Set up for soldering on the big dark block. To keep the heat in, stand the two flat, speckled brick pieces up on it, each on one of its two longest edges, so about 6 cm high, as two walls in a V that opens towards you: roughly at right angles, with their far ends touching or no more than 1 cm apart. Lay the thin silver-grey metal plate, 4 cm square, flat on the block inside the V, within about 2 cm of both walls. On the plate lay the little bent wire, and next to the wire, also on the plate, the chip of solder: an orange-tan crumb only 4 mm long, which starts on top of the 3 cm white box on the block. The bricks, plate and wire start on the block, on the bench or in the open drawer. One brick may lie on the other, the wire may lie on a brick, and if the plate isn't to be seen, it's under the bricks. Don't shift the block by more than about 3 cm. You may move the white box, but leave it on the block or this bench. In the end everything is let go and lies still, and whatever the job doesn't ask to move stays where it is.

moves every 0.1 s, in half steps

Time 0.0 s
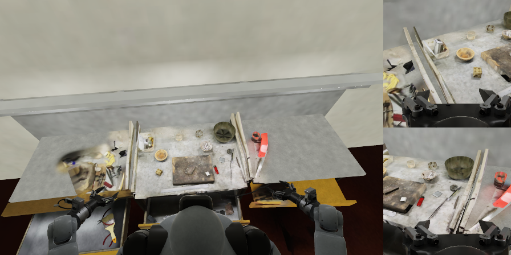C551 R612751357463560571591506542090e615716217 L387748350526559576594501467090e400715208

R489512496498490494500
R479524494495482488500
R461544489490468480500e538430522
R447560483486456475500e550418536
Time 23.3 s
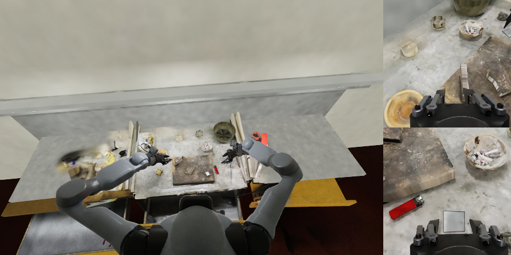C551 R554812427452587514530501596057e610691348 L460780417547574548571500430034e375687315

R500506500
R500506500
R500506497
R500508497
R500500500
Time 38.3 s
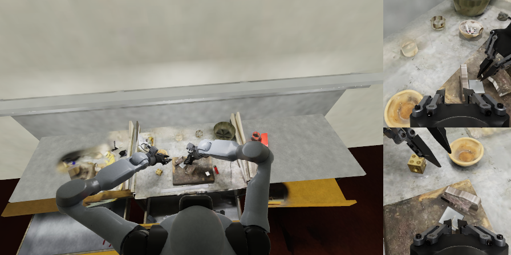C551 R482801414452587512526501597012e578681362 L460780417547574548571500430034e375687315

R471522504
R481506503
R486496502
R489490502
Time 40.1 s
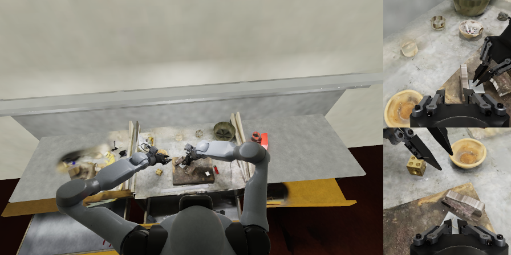C551 R479803415451586512525501597012e576684363 L460780417547574548571500430034e375687315

R502506493
R502506496
R503508497
R503510497
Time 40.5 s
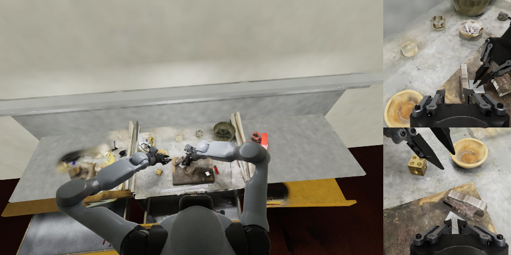C551 R479803414451586512525501597012e576684363 L460780417547574548571500430034e375687315

R503510500
R503510500e508516501
R504510502e508516501
R503508500
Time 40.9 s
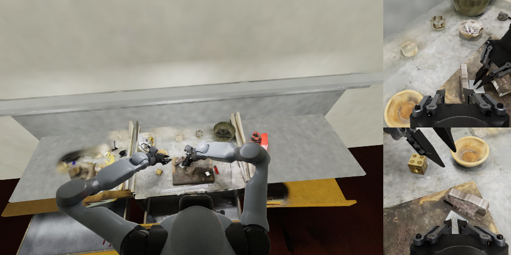C551 R479805414451586512525501597012e577686364 L460780417547574548571500430034e375687315

R504506502
R504508502
R504508502
R503508503
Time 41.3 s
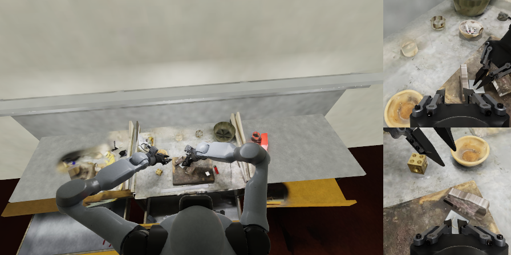C551 R479805414450586512525501597012e577686364 L460780417547574548571500430034e375687315

R504510502
R500500500
R500500500
hold
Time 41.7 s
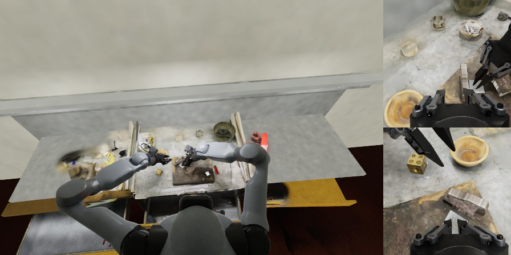C551 R479805414451586512525501597012e577687364 L460780417547574548571500430034e375687315

hold
hold
hold
R500500500500500500514
R500498500500500500510
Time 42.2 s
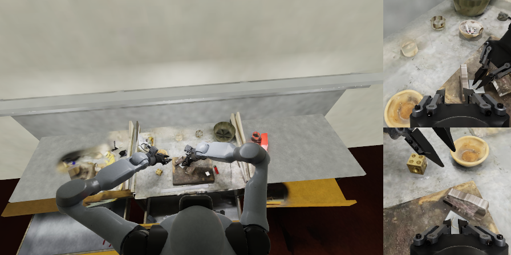C551 R479805414451586512525501597017e577686363 L460780417547574548571500430034e375687315

R511482498500500500507
R520466496
R539442490
R551428479
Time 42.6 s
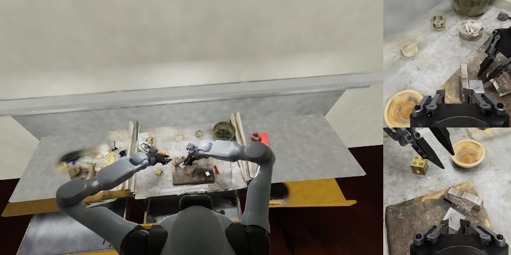C551 R484797413451586512526501597021e583681361 L460780417547574548571500430034e375687315

R569444463500512500500
R581470447500522500500
R573494435497522500500
R560500441497518500500
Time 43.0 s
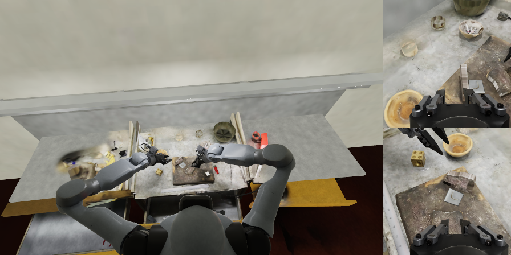C551 R499791405453586520539500592021e598674353 L460780417547574548571500430034e375687315

R541502456497512500500e531480475
R530502471499508499500e514476482
R516500488
R507502493
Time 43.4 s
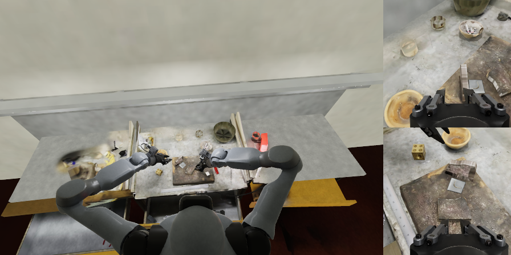C551 R503791400455587521544501590021e602672349 L460780417547574548571500430034e375687315

hold
hold
hold
hold
hold
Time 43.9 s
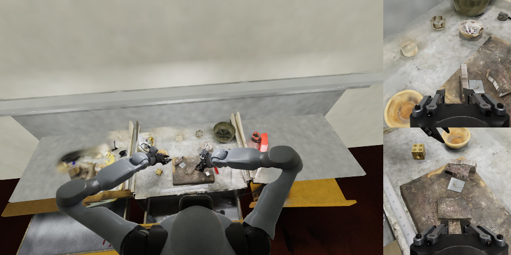C551 R504791400455587521544501590021e602672349 L460780417547574548571500430034e375687315

R496508504500500500540
R491516505500498500540
R485528508500496500540
R482536510499496501540
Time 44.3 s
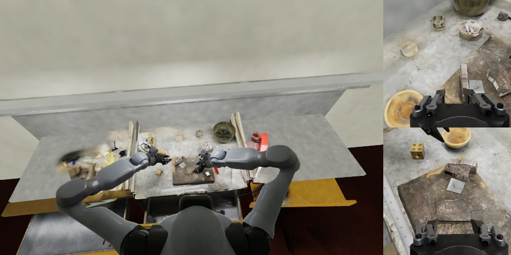C551 R502795402454586521542500591067e600673351 L460780417547574548571500430034e375687315

R484536509499496501528
R485532508499496499516e469510519
R486528505e471508518
R486526505
